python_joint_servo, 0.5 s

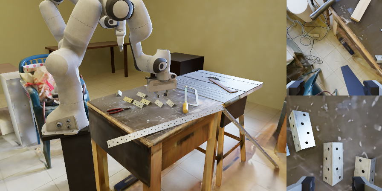R joints -18 31 28 -126 -28 151 -20, 531 -170 69, -1 1 -100, 99 10 -1, 47. L joints -2 -20 15 -147 7 128 68, 404 369 290, 0 0 -100, -28 -96 0, 77. Camera 42 -1251 521, 30 88 -36, 95 -32 0
right.servo_j([-0.317, 0.533, 0.482, -2.206, -0.490, 2.632, -0.348])
right.gripper.move(0.047)
left.servo_j([-0.043, -0.357, 0.261, -2.573, 0.114, 2.226, 1.193])
left.gripper.move(0.077)

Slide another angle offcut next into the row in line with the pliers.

right.servo_j([-0.216, 0.640, 0.368, -2.167, -0.547, 2.710, -0.308])
left.gripper.move(0.078)
